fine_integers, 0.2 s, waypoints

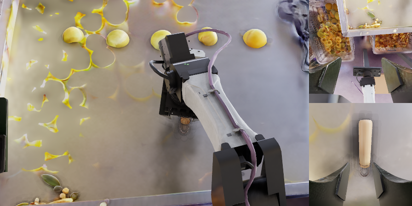R 537 -84 31, 43 -9 -90, -16 -99 2, 48. L 276 258 300, 44 2 -90, 2 -100 -1, 87. Camera -1 1 852, 57 -2 -82, -1 -100 2
53715,-8414,3068,29955,-2390,6871,4843,27551,25827,29965,-30476,-269,-7111,8700

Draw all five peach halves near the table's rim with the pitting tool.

55508,-9230,2068,29827,-2213,7292,4790,27549,25827,29967,-30476,-269,-7111,8700
